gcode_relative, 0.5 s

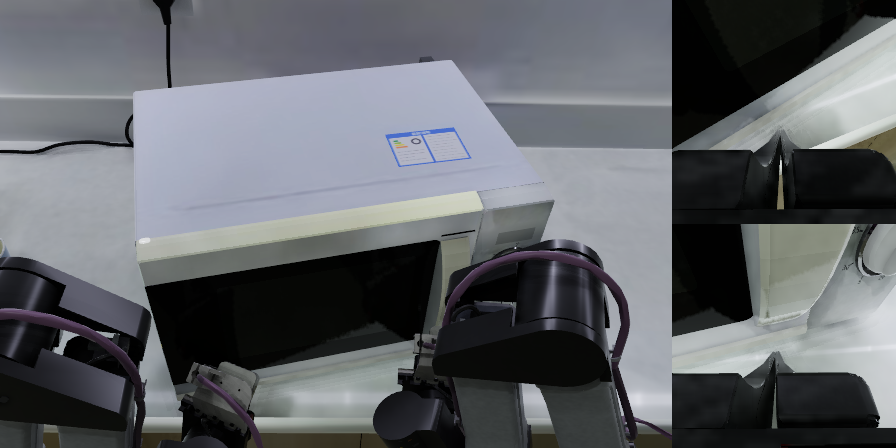R 217 -154 17, 99 -12 -9, -11 -99 6, 0. L 159 88 18, 94 -31 -16, -33 -93 -12, 0. Camera -255 -13 714, 73 -2 -68, -1 -100 2

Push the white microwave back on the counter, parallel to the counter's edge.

T1 G91 G1 X0.1 Y-0.5 Z-0.1
T2 G91 G1 X-0.4 Y0.2 Z-0.2
